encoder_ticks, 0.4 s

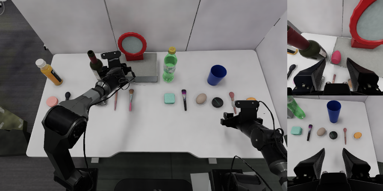R joints -4 59 -27 4 28 -8, 251 -318 141, 61 1 -79, 2 -100 -1, 52. L joints -26 112 -80 56 41 -77, 488 196 133, 65 25 -72, 25 -96 -12, 63. Camera 0 9 854, 43 5 -90, 2 -100 -5
2006,2722,1740,2089,2364,1957,52,1755,3326,1140,2680,2513,1175,63

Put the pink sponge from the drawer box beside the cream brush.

2006,2722,1740,2089,2364,1957,53,1788,3394,1133,2742,2457,1116,63
